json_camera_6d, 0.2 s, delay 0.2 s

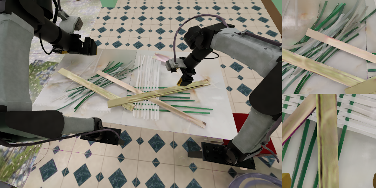R 179 -88 575, -39 51 76, -21 -86 47, 79. L -246 -179 465, 12 -2 99, 99 10 -11, 94. Camera 619, -7 -48 -88
{"right": {"position": [0.179, -0.088, 0.575], "rotation": [-0.894, -0.019, -0.447, -0.214, -0.859, 0.465], "gripper": 0.079}, "left": {"position": [-0.246, -0.179, 0.465], "rotation": [0.096, -0.995, -0.027, 0.989, 0.098, -0.114], "gripper": 0.094}}

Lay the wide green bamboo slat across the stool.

{"right": {"position": [0.176, -0.083, 0.580], "rotation": [-0.886, -0.021, -0.462, -0.231, -0.845, 0.482], "gripper": 0.079}, "left": {"position": [-0.246, -0.179, 0.465], "rotation": [0.095, -0.995, -0.028, 0.989, 0.098, -0.114], "gripper": 0.094}}
